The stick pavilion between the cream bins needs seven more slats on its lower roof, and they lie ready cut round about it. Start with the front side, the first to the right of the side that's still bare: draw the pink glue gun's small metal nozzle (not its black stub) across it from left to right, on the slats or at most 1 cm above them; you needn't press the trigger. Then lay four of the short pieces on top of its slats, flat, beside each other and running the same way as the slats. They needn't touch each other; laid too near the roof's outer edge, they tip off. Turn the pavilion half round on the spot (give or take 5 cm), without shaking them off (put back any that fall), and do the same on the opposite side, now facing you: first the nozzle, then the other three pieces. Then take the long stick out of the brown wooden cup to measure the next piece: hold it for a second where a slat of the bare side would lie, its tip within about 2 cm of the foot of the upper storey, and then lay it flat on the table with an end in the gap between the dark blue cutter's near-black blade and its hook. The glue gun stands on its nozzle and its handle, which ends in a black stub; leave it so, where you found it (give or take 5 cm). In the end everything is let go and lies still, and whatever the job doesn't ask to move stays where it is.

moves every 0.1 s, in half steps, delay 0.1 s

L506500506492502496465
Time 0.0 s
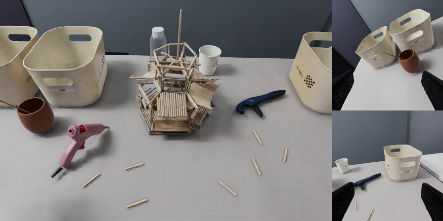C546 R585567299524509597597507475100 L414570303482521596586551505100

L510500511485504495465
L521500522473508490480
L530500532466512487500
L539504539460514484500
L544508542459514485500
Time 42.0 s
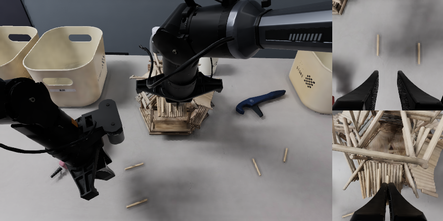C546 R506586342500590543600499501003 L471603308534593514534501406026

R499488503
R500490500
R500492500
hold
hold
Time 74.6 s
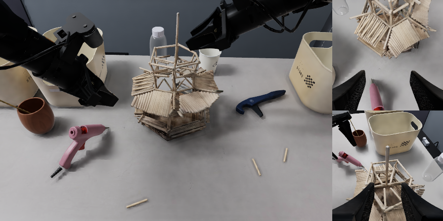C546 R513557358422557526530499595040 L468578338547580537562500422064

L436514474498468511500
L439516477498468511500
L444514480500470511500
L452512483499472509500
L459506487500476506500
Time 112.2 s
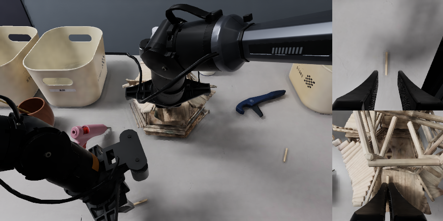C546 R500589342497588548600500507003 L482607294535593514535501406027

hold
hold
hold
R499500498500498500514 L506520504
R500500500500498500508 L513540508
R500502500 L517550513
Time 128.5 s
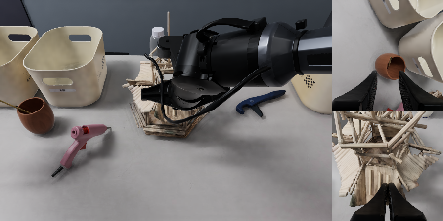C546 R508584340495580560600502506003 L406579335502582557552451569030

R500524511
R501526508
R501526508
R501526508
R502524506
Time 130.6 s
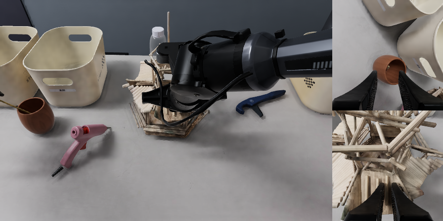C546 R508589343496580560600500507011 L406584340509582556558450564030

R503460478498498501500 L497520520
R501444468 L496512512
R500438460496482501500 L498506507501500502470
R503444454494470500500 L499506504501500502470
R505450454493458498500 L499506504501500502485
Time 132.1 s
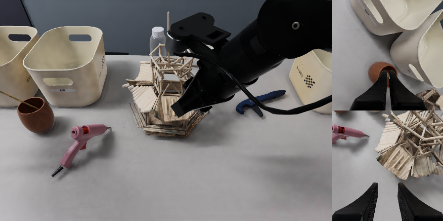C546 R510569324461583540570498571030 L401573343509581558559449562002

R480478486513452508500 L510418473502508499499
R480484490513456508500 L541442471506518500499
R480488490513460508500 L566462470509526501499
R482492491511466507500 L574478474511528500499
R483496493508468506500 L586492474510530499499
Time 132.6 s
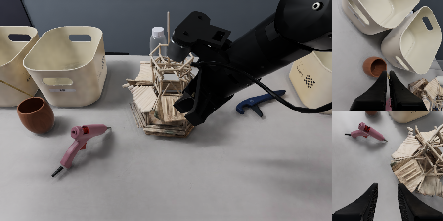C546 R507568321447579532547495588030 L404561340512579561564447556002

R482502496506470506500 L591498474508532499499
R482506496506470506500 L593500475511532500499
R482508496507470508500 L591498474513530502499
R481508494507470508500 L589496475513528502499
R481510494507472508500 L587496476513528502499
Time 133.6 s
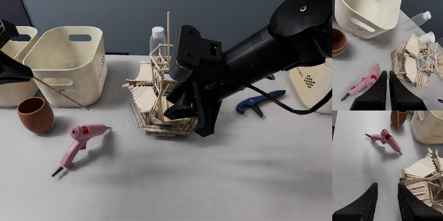C546 R501570320433572518512486598030 L440561331538569561580442516002

R496498499499496504500 L584496474515528501499
R497496499 L585496476515528501499
L583496471515530499499
R497496499 L582496467515530499499
L576496464515528499499
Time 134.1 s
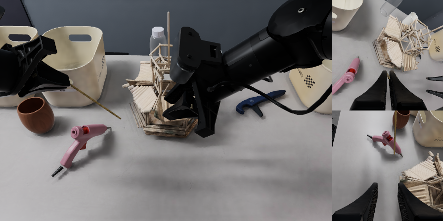C546 R501571320432571517510486599030 L458561326551564557581442493002

L575496471515528501499
L569496480515524501499
L562496484513522502499
L551502488509516501499
L530504494504510501499
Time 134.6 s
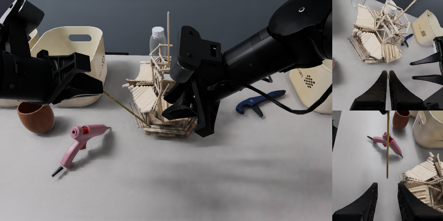C546 R500570320431571517510487599030 L473560321561559553578445471002

L525502498504506501499
L523500498504506501499
L523500500504506501499
L522498501504504501499
L520496502504504499500
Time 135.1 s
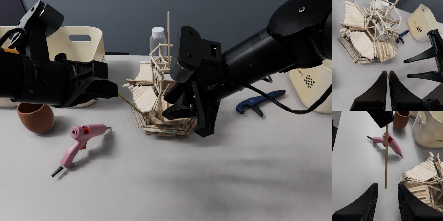C546 R500570320431571517510487599030 L478561321563558551577447465002

L518494502504504499500
L518492502504504499499
L518490502504504499499
L511490502
L505492502
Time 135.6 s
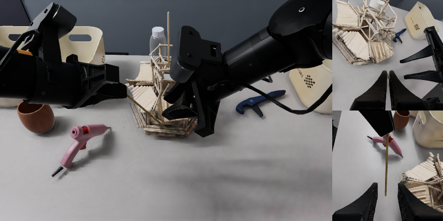C546 R500570320431571517510487599030 L482561321565558550576448462002

L503492501
L503492501
L501492502
L501492502
L501494502
hold
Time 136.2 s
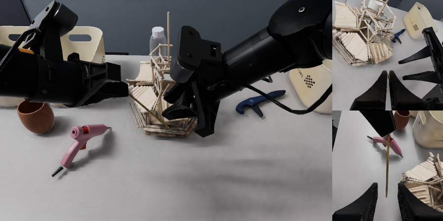C546 R500570320431571517510487599030 L482560321565557550576448461002

hold
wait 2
R492514503
R485524505
R481530507
R481528507497500499500
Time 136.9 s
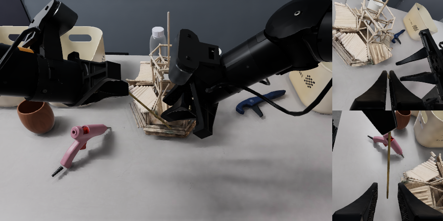C546 R500572320431571516510488599030 L483560321565557550576447461002

R480522505
R482518504
R481512507
R486506507
R486506507
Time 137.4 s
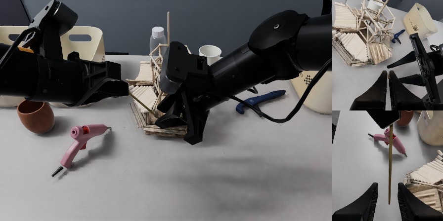C546 R497577320432572514509490599030 L483560321565557550576447461002

R484506508
R484506508
R487502507
R491496505
R491494505505500502470
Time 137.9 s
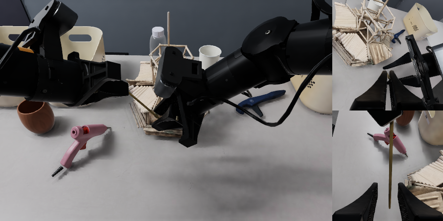C546 R496579321432572514510490599030 L483560321565557550576447461002

R493494505504500501470
R493496505504500501485
R494496502
R494496502
R496496499
R496496499
R496496499
R496498499
R497498497
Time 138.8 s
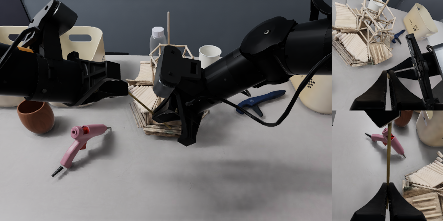C546 R495579322432571516510488599002 L482560321565557550576447461002

R497498497
hold
hold
L501500497500500500530
L501500497500500500530
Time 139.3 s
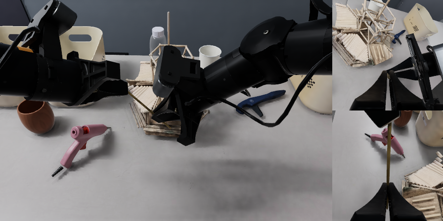C546 R495579322432571516510487599002 L482560321565557551576448461002

L502500499500500500519
R508502506 L498500501
R508502506
R508504504
R508502504
R507502502
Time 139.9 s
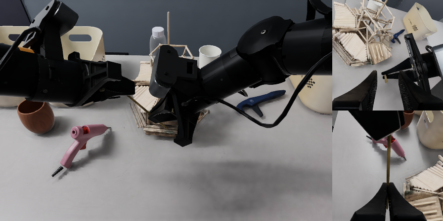C546 R494578321431571516509487599002 L483560321565557550575447461030

R504502501
R504502499 L486490490
L472480480
R520488503501498497499 L461470467
R539472507504496492499 L454470459
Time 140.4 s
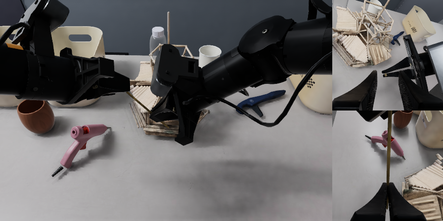C546 R494578322431571516510487599002 L480557319565555552576448461030

R558460515505496490499 L452468455
R566452523508496487499 L453466457
R564454526508496487499 L458468460
R564466537507496485499 L464474464
R565476547507496485499 L470478468
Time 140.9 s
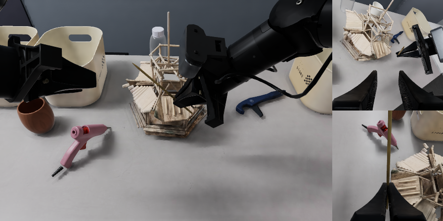C546 R507572326437576517507483598002 L470549312565555552576448461030

R563482552509494484499 L475480471
R559496560507494485499 L484488480
R557506565507492483499 L495494487
R553512566505492483499 L502498493
R554512568507494485499 L504498494
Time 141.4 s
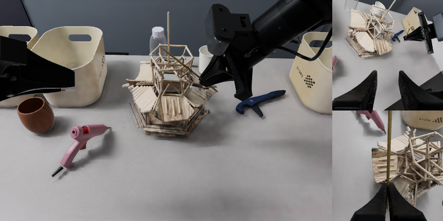C546 R520569338444581520503478597002 L466546309564556552577448462030

R554512568507494485499 L502498495
R552510569507494485499 L504498494
R556508567507492485499 L502498495
R558508567507492485499
R559508564507492485499
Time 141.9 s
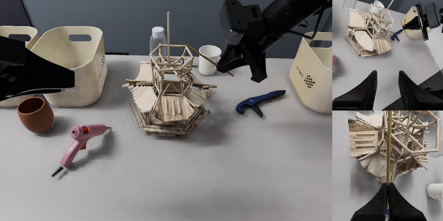C546 R531571352452585523497473596002 L466546308565557551576448461030

R559510564507494485499
R559512564507494485499
R558514562507494485499
R552524564509492482499
R549532567510494480499
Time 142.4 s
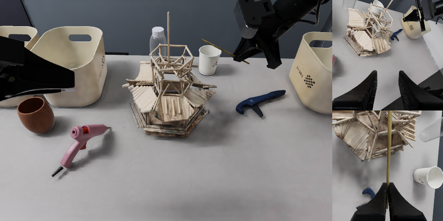C546 R543573366460588526491468594002 L466546308565556551576447461030

R545536567510494480499
R526548556508494480499
R510552547508494480499
R500550540509494482499
R493544534509494484499
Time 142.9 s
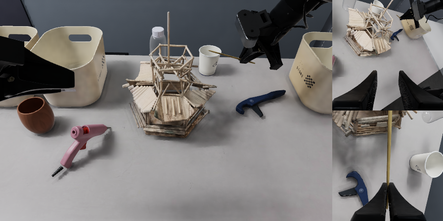C546 R551582376471591528484466593002 L466546308565556551576447461030

R490528527509494488499
R486522520507494491499
R484520514506494492499
R483520512506494492499
R484520510504496492499
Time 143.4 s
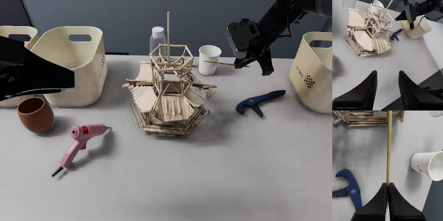C546 R550588379476592530479465591002 L466546308565556551576447461030

R486520509504496494499
R486522507504496494499
R485524505502496495499
R487520505501496496499
R490516501
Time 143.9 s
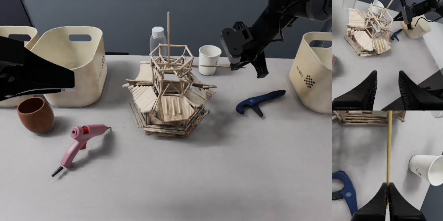C546 R548590381479592532475463590002 L466546308565556551576447461030

R494510502
R494508502
R492508503
R494506502
R494506502
R496504501
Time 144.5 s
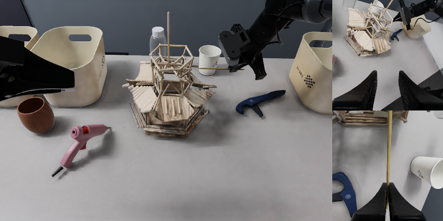C546 R547592381479593531474464590002 L466546308565556551576447461030

hold
hold
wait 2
R493506498
R488510496
R485512493
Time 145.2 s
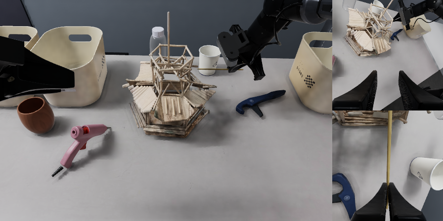C546 R546592381479593532474463589002 L466546308565556551576447461030

R489510493
R492508494
R492506496
R490506495
R487506494
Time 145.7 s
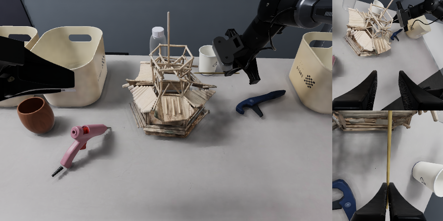C546 R544595380480593531473464589002 L466546308565556551576447461030

R492504496
R497500497
hold
hold
R500496500
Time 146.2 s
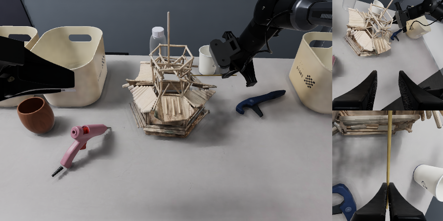C546 R542596379480593531473464589002 L466546308565556551576447461030

R502496499
R500496500
hold
R500496500
R500496500
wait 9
R517486507502502499499
R534470513
R550458516499504498499
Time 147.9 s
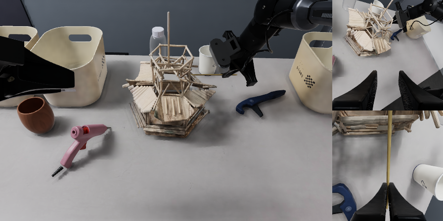C546 R543595379480593532474464589002 L466546308565556551576447461030

R564450518499506498499
R563470497497518497499
R555492476492530494499
R550508461489540493499
R548516455489544493499
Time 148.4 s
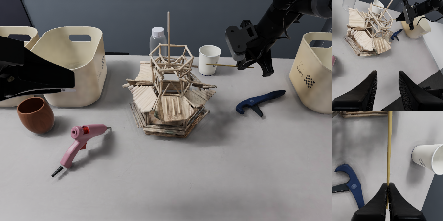C546 R553589379485594531484466593002 L466546308565556551576447461030

R547518454492546494499
R547518454494546494499
R545518454494546494499
R545518454493546492499
R541518454493546492499
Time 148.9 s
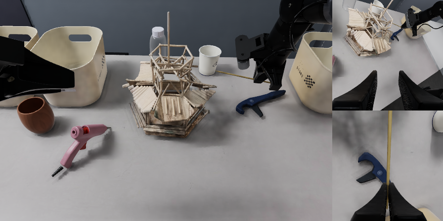C546 R563592368500596527513473596002 L466546308565556551576447461030

R538520451493546492499
R533522450494546489499
R528524448494546489499
R524526449494546489499
R524526447494546489499
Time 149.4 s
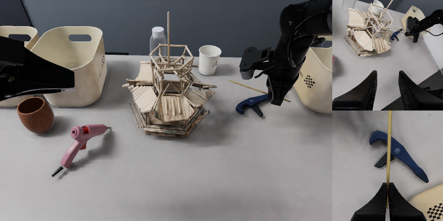C546 R570597357515597519542476588002 L466546308565556551576447461030

R525526444493546487499
R526524446493542487499
R518518462495530491499
R515514465495526493499
R514514467494522494499
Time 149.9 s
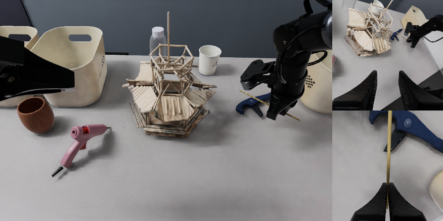C546 R574601348526596511563475573002 L466546308565556551576447461030

R512514468494522494499
R511512473494518494499
R509510478495514493499
R510510480496512495499
R510510480494512496499
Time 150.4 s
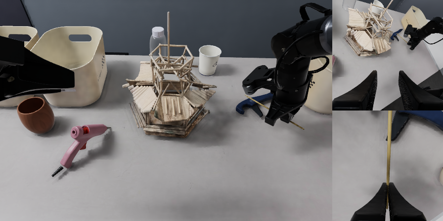C546 R576603343530595506571474565002 L466546308565556551576447461030

R509510478494512496499
R507510478494510494499
R507510483494508496499
R505506490495504498499
R506506492
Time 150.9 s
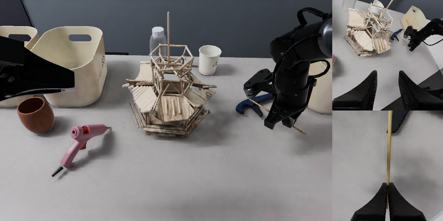C546 R577604341532595503575473560002 L466546308565556551576447461030

R504506492
R504506492
R504506492
R504506492
R502504495
R501504497
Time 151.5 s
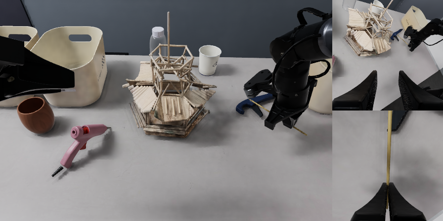C546 R577604340532595502575473560002 L466546308565556551576447461030

R501504497
hold
hold
hold
R499516498
R499530498
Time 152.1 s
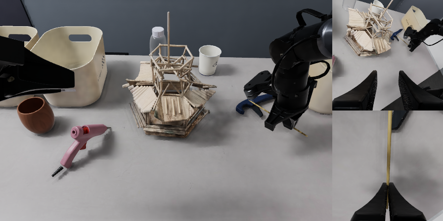C546 R577605340533595501575474560002 L466546308565556551576447461030

R500530500
R499528504
R498524507
R498522507
R498520505
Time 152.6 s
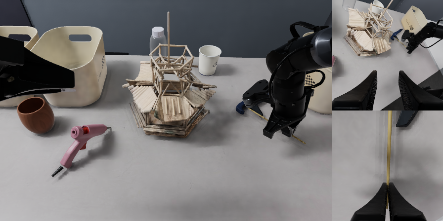C546 R578610338533594499575475561002 L466546308565556551576447461030

R498516505
R498514505
R498516507
R498514507
R498508505
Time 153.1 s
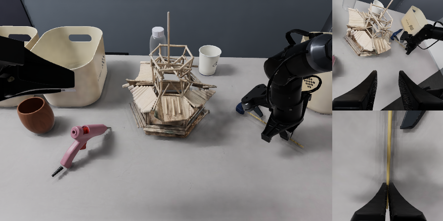C546 R578613338533594499575474561002 L466546308565556551576447461030

R498504505
R498502505504500499515
R498502505504500499515
R498500505503500501510
R498500505
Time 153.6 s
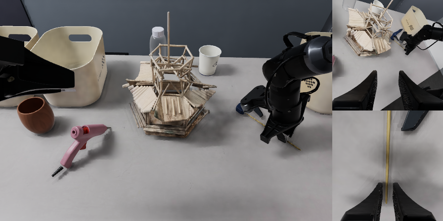C546 R578615338534594500575473560015 L466546308565556551576447461030

hold
hold
hold
hold
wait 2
R496480501502500499514
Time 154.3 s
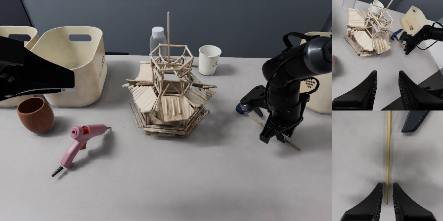C546 R577615339533594500575474560016 L466546308565556551576447461030

R492460503502500499514
R490438501502500499507
R487420500
R489414498
R489412498
